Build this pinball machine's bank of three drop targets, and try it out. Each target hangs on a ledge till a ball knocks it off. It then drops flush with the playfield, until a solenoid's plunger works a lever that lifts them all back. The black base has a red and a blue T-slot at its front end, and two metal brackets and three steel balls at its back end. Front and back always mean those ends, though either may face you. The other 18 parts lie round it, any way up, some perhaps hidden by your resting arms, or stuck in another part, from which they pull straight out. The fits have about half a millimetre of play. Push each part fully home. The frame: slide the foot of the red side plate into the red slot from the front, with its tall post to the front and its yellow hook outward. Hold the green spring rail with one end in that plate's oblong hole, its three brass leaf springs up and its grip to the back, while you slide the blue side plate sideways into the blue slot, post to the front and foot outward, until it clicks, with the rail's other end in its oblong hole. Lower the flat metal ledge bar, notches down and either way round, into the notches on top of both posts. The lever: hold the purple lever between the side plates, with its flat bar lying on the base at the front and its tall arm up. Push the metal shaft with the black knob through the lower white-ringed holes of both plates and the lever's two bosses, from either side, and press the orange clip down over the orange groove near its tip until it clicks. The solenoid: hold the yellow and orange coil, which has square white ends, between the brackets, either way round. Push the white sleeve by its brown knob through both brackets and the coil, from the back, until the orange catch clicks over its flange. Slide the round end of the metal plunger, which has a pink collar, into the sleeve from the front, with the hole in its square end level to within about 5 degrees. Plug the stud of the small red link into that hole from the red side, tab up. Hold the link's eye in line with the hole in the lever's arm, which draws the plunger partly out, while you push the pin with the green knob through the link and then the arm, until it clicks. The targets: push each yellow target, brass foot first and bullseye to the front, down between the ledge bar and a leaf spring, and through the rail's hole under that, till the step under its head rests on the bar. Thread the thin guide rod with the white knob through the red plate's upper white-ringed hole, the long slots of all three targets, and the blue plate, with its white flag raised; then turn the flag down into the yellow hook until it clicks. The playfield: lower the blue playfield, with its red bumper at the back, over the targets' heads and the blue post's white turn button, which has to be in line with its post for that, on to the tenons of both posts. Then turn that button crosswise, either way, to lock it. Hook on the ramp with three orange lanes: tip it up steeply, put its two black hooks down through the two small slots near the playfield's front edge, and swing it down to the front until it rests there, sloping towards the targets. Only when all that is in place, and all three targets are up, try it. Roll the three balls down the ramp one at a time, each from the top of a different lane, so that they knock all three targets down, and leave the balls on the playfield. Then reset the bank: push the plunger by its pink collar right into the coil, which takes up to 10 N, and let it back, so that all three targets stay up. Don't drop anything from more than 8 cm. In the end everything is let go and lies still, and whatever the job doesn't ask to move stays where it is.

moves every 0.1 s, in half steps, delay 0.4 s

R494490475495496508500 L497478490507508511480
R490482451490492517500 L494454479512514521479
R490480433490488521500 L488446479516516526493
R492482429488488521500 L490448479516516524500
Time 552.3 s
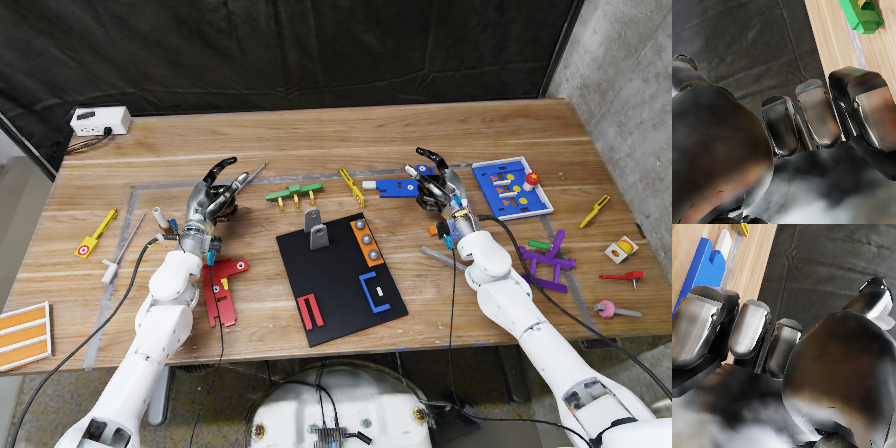C557 R542684414413481547464458417094e595660271 L449680403584480551463547580094e420657259

R495486441490492517500 L492460483510512517500
R494484439490492517500 L492458483510512517500
R490482433488490521500 L492456481514514521500
R492484439490490517500 L489460485512510519500
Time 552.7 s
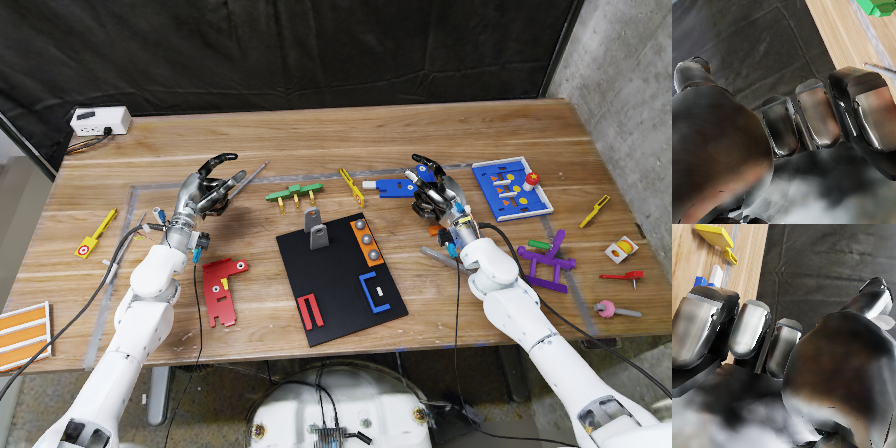C557 R539678401414471541479447418094e600660262 L448670399592491539466533588073e413653258

R494486439490490517500 L489460487512510519500
R492482435488488521500 L494458481514514521500
R491484441490490517500 L491460485512512519500
R493484441490490517500 L489464485512512519500
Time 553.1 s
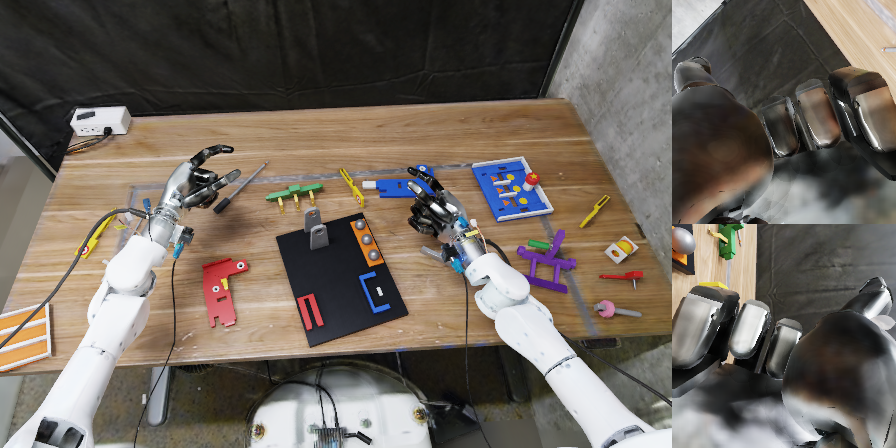C557 R537675391415463538490440421094e604659253 L447663396595499531470522593073e408650258

R492480435488490521500 L492464481512514521500
R491484441488492517500 L489466487510512517500
R492486439490490517500 L489468485512512519500
R490480433490488521500 L490470483514512521500
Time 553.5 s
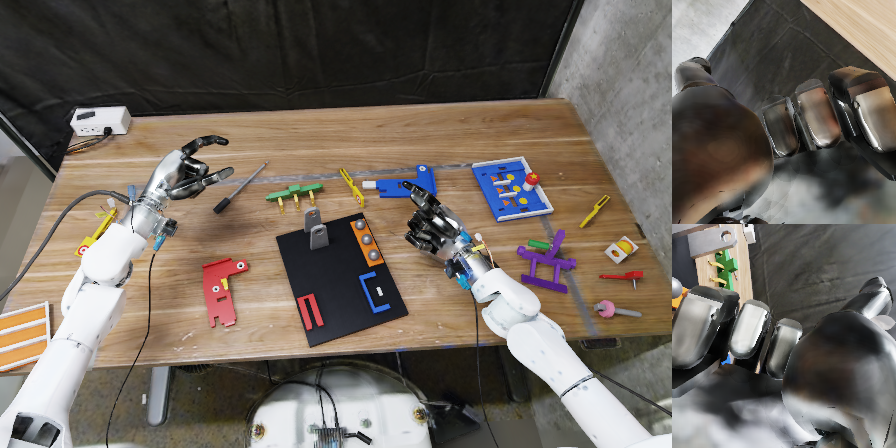C557 R535670379418454535506434425094e608657245 L446656391597510522477510597073e404646259

R491484441488490517500 L487472487512510517500
R491486441488490517500 L489474487512512519500
R492480435488490521500 L492478483512514521500
R491486441490492517500 L489476487512510517500
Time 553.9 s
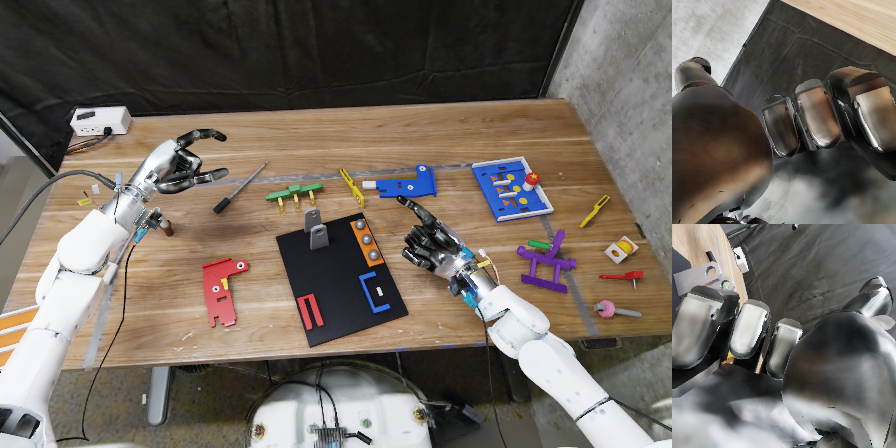C557 R532665365424444532523430432094e611654236 L445650387596524513487498599073e400641261

R495496467495496508500 L490480483514512521500
R501500490 L490482477516518528500
L486480477518518528500
L486484479518518528500
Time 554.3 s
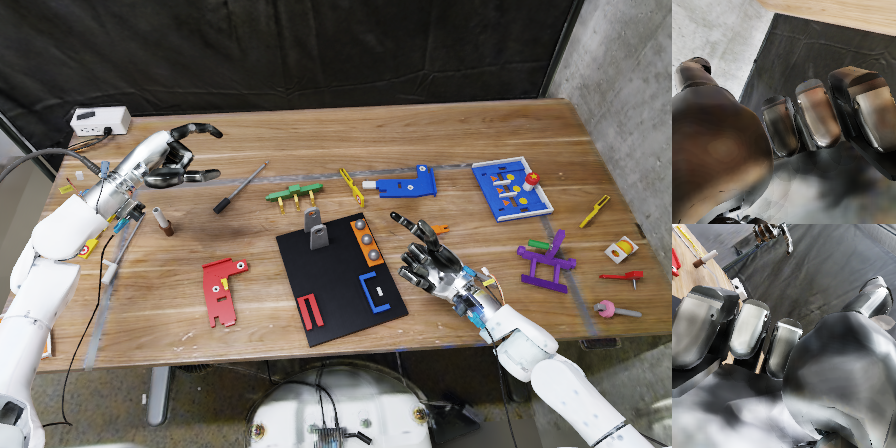C557 R530662355429437532535430438094e613651230 L444646384594534508495489599073e398637264

L488494477517518530500
L488496479517518530500
L488502479518518528500
L490506479518518528500
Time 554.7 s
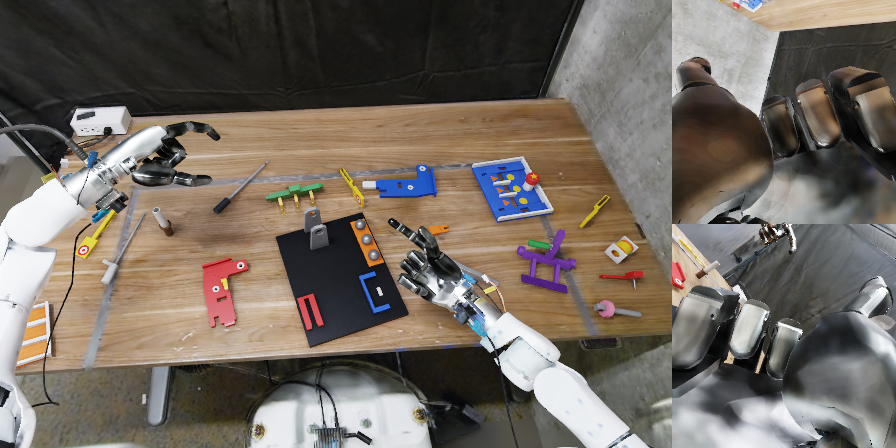C557 R530662354429437532536430438094e613650228 L442644378586551501512479597073e397632268

L492514477518518528500
L492518477518518528500
L492526477518520528500
L492528477518520526500
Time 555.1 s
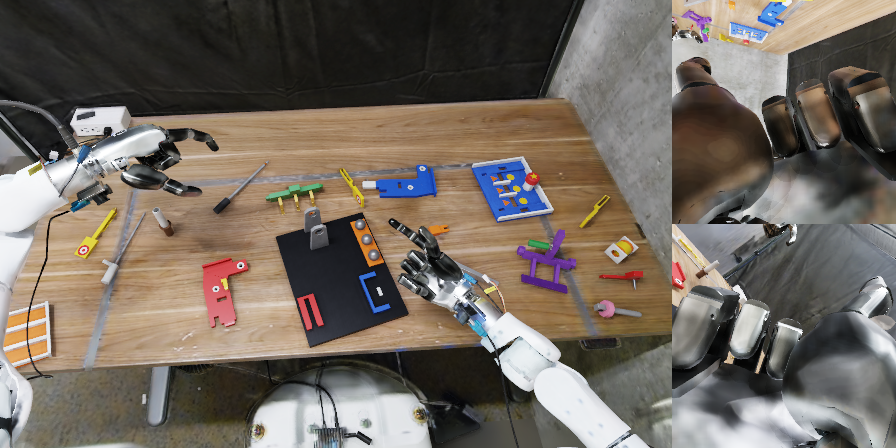C557 R530662354429437532536430439094e613650228 L440645372571571497533471590073e397627275

L494532477516514528500
L497516488508506517500
L500494496e506514497
L500496500e508512503
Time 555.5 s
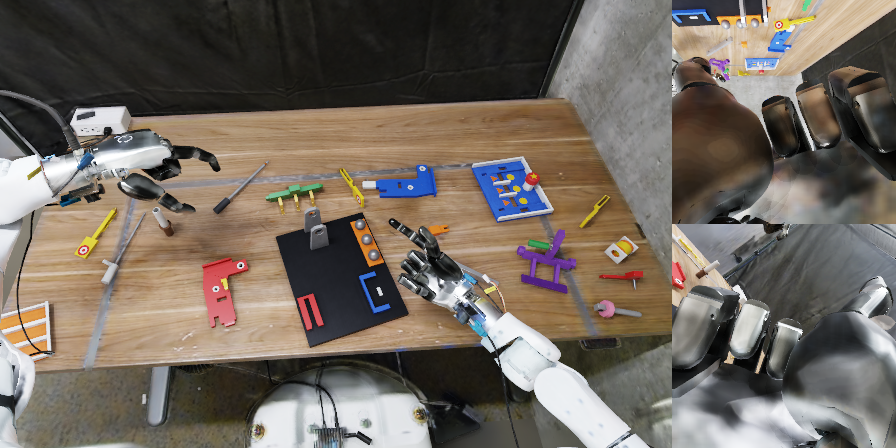C557 R530662354429437532536430439094e613650228 L439653366554584497551470581073e398625279

hold
hold
hold
hold
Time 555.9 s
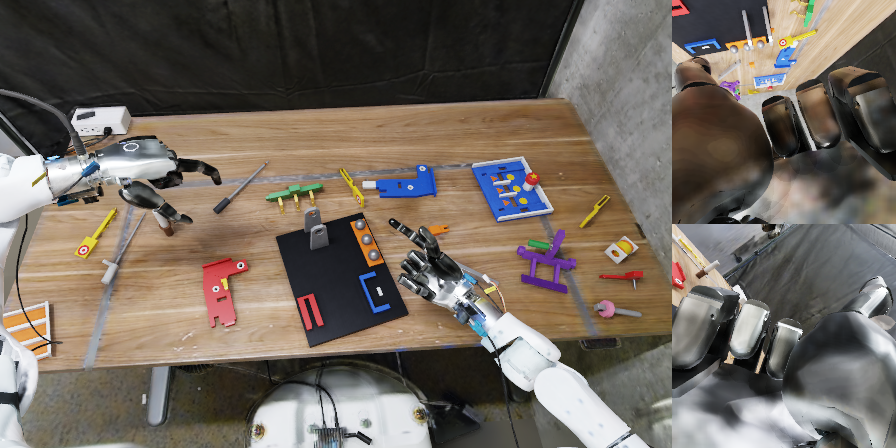C557 R530662354429437532536430439094e613650228 L438654365550587499554470579073e398626279

hold
L499516490505504513500
L499516490507504513500
L502498496
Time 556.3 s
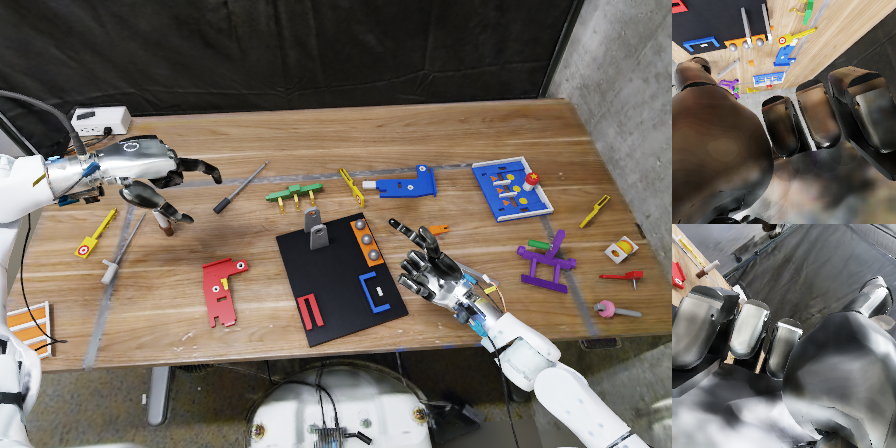C557 R530662354429437532536430439094e613650228 L438653365550586499554470579073e398626279

L500494500
hold
hold
hold
hold
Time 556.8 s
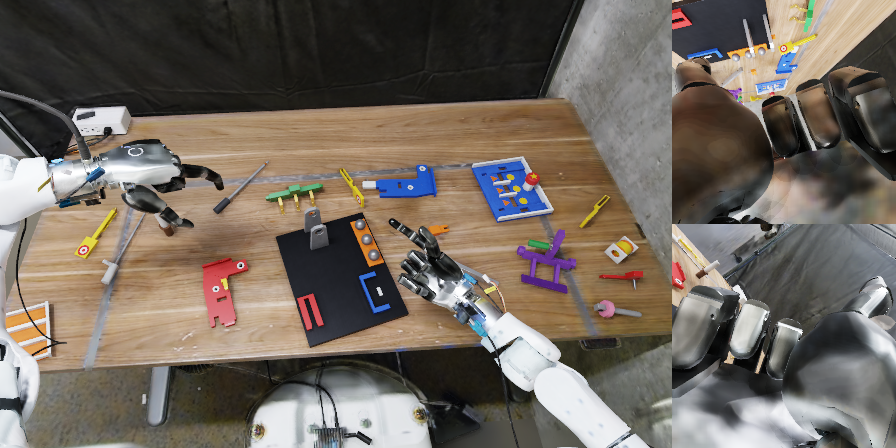C557 R530662354429437532536430439094e613650228 L438655364545589501556471577073e398627277

L497522492505508509500
L495542484510514517500
L490556473512520521500
L485574464514524527500e463430489
L480586456515526532500e476460482
L484582456517528532500e482482476
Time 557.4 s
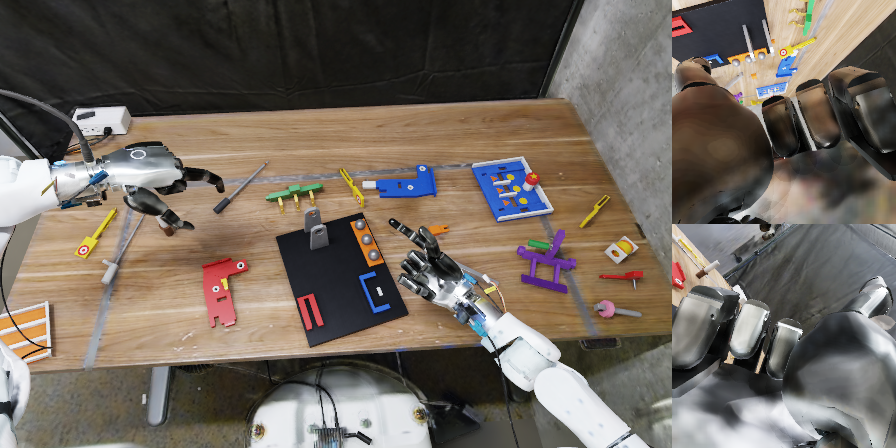C557 R530662354429437532536430439094e613650228 L439659364540592503561471574073e394622275

L495570463518526528500
L503558472516522522500
L500558474514520521500
L500560474514520523500e485490470
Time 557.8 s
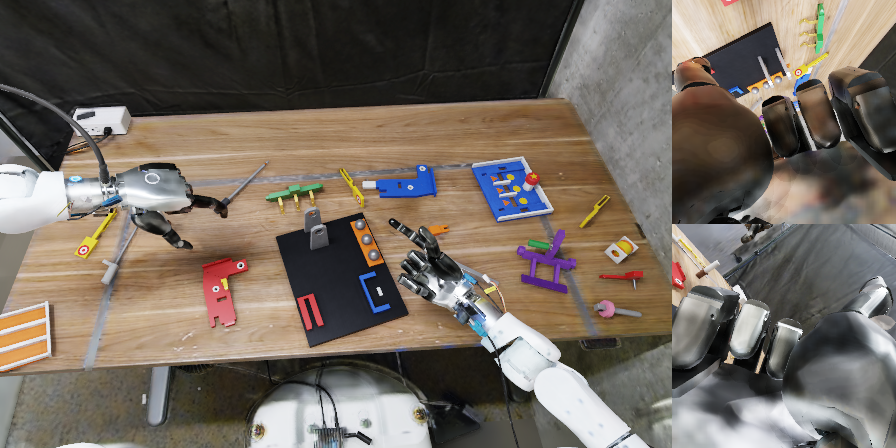C557 R530662354429437532536430439094e613650228 L435673358522597507575478562073e390615273

L501562472516520524500e485486468
L497568466514520523500
L502542474507512513500
L502536478505510511500
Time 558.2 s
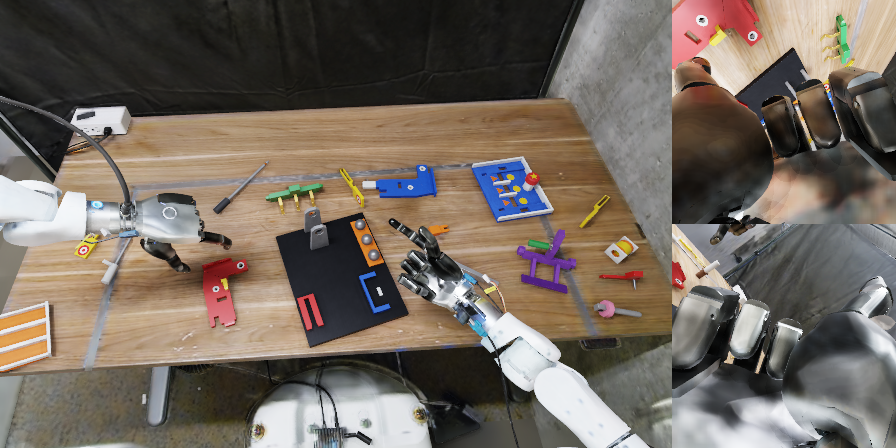C557 R530662354429437532536430439094e613650228 L434685354507598517587485548073e388615268

L495538486509512515500
L500540482507512515500
L503526486503508508500
L501522494
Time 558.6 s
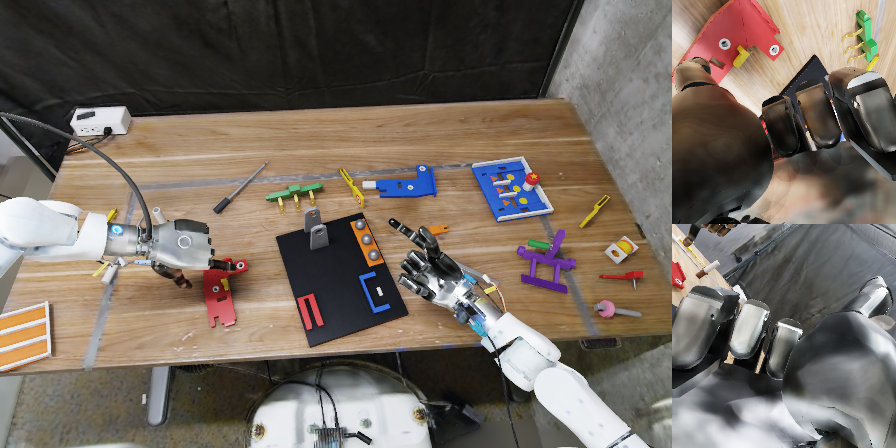C557 R530662354429437532536430439094e613650228 L433695350496597525592494538073e386614263

L498522500502500502500
L500522500
L500520500e506522499
L502518500500502500500e508522501
